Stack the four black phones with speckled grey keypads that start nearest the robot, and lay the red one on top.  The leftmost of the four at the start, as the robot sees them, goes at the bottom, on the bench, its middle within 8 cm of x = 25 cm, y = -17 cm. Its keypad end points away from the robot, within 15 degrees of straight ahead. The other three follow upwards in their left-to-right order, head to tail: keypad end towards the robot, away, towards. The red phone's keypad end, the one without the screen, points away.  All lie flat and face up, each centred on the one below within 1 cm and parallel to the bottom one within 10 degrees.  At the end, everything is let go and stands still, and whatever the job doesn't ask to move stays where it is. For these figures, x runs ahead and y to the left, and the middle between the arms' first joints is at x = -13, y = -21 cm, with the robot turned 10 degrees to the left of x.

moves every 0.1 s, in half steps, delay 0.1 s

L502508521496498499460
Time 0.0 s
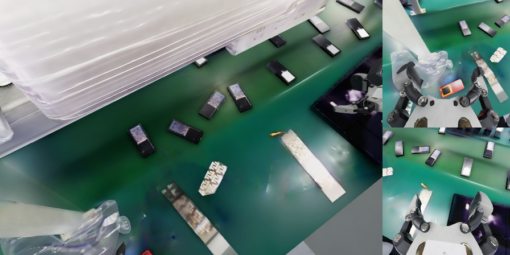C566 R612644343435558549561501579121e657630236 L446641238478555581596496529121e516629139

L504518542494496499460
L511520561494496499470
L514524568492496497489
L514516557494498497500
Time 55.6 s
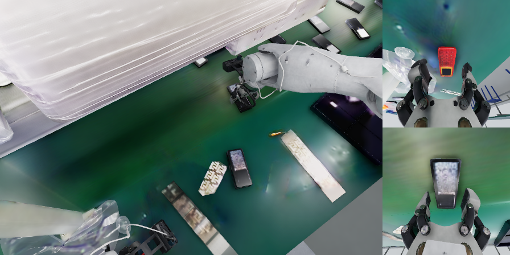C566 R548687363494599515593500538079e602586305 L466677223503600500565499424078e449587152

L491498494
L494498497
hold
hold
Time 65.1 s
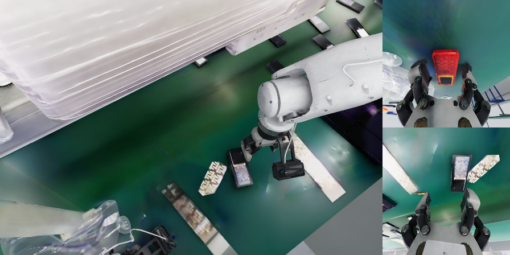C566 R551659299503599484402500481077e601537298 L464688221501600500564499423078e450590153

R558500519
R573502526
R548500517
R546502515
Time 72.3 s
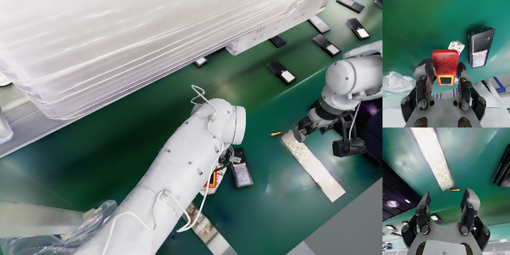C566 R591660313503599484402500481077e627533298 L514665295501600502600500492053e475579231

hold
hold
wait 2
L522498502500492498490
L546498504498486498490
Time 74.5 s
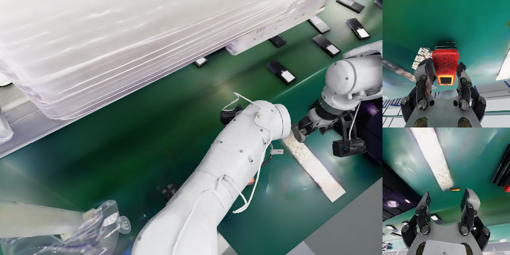C566 R591660313503599484402500481077e627533298 L539674298501600502598498520053e494585238

L502512498
L502508498
L500504498
hold
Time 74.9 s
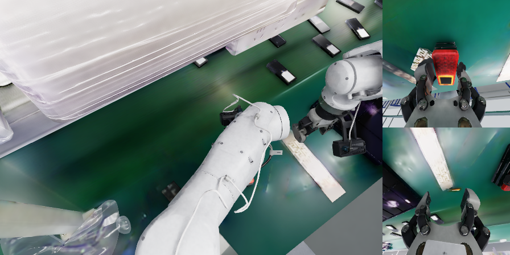C566 R591660313503599484402500481077e627533298 L539676298501600502598499520053e495586238

hold
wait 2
L500502498498498500533
L500500498498498500533
L500492500500500500528
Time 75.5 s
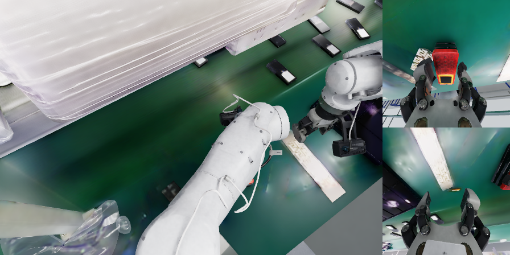C566 R591660313503599484402500481078e627533298 L539676298501600501598499520066e495586238

L500486500500500500510
L500472500
L498460502
L490434500
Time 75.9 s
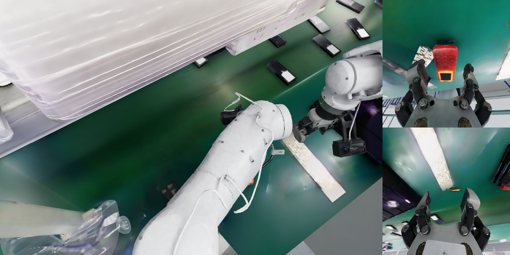C566 R591660313503599484402500481078e627533298 L539671298501600501598499520084e492583238

L480414498502500500500
L456432498508500501500
L438462493510500502500
L430476485508498501500
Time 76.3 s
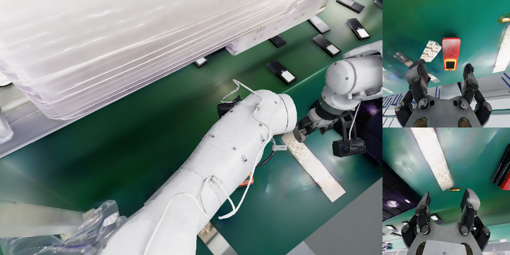C566 R591660313503599484402500481078e627533298 L533660297501600504598499519084e485577237

L457482490
L455492492504500501500
L441500489508500501500e453486471
L423502486508498501500
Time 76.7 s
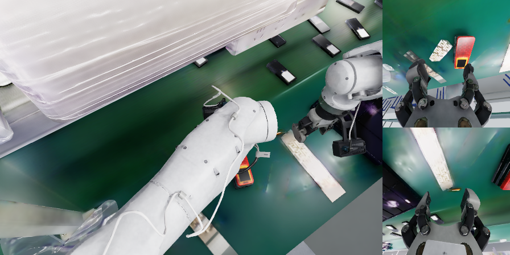C566 R591660313503599484402500481078e627533298 L520658294500600509598498520084e474575230

L448500486504500503500
L449500489506500503500
L445502490508500501500
L441502489
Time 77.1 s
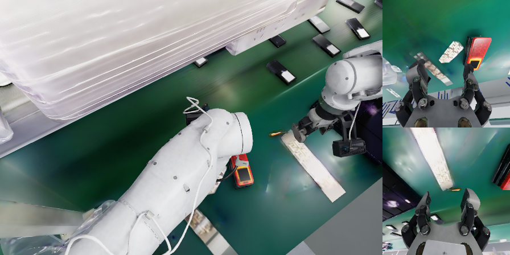C566 R591660313503599484402500481078e627533298 L511658292499599513598499520084e466573225

L457502488504500501500
L477502494
L481502494
L479502494
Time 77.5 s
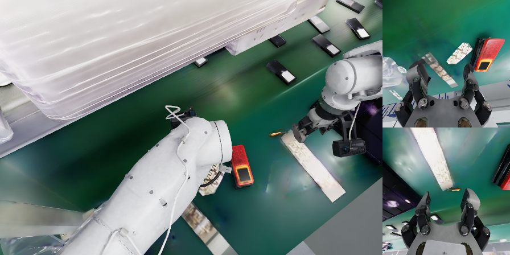C566 R591660313503599484402500481078e627533298 L503658290498599516598498519084e461573219

L475502493502500502500
L480500496
L484500497502500500500
L486498497
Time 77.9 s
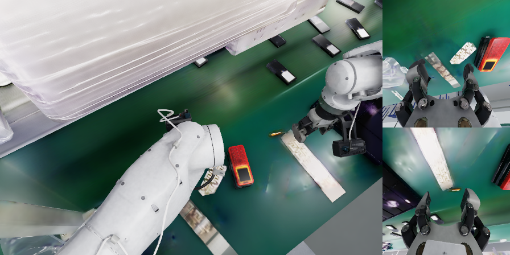C566 R591660313503599484402500481078e627533298 L499659289498599517598499519084e459572217

L486500497
L488500498
L486500497502498500500
L490500498
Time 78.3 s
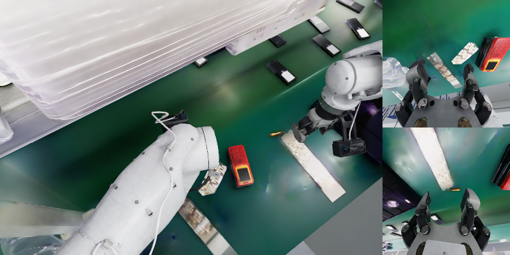C566 R591660313503599484402500481078e627533298 L497659289498598518598499520084e458572216

L494500499
hold
hold
hold
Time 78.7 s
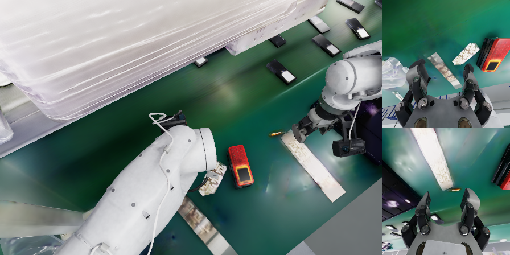C566 R591660313503599484402500481078e627533298 L496659289498598518598499520084e457572215

hold
hold
hold
hold
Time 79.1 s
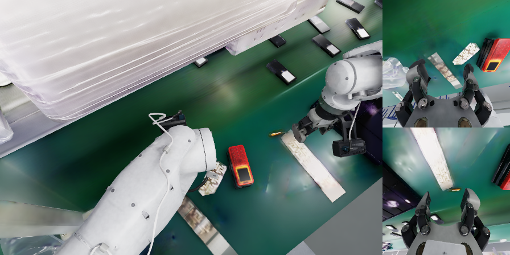C566 R591660313503599484402500481078e627533298 L496659289497598518598499520084e457572215

hold
hold
hold
hold
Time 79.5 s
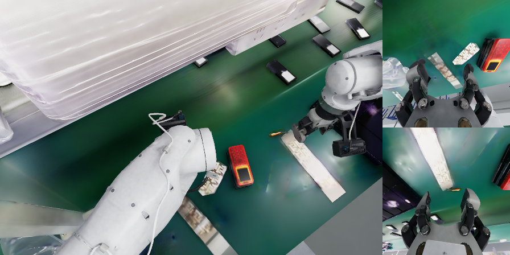C566 R591660313503599484402500481078e627533298 L496659289497598518598499520084e457572215

hold
hold
